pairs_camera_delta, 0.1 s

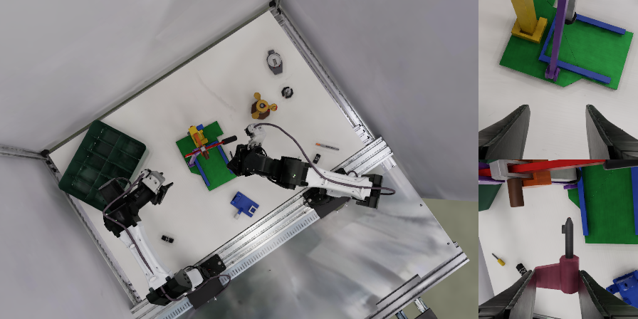R -18 14 1154, -66 -27 70, 75 -20 63, 34. L -246 67 1165, 61 -57 55, 73 68 -11, 42. Camera 1425, 0 -8 -100

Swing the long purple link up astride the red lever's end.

R: position x=-47 y=+26 z=-31 rotation rx=-2.9 ry=-8.1 rz=-2.8 grip=-34 | L: position x=+23 y=-16 z=+2 rotation rx=+3.1 ry=+6.0 rz=+6.7 grip=+1
